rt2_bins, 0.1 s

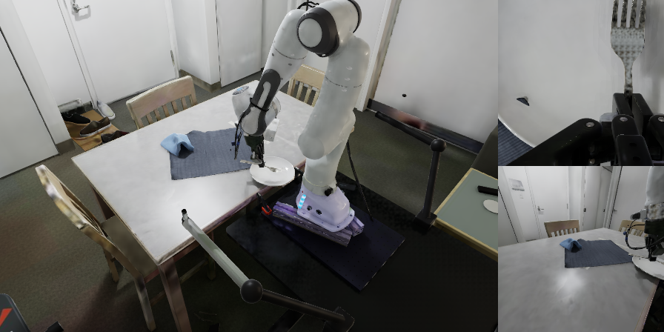R 273 17 77, -23 -14 -96, -53 85 0, 8. Camera -464 792 978, 55 -52 -65, -69 -73 0

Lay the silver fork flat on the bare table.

0 128 128 128 128 128 128 254
